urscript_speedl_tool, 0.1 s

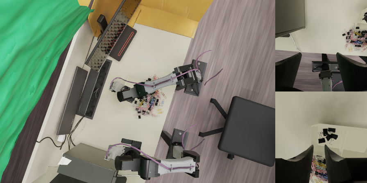R -62 1400 52, -48 88 -3, 32 20 93, 27. L -38 1151 -231, -44 89 11, 25 0 97, 87. Camera 1461, 0 100 6, 100 0 0

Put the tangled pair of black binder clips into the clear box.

speedl(in_tool([-0.040, -0.011, -0.069, -0.08, 0.14, -0.09]), a=5) # right
rq_move(177) # right
speedl(in_tool([0.000, 0.000, 0.000, 0.00, 0.00, 0.00]), a=5) # left
rq_move(0) # left
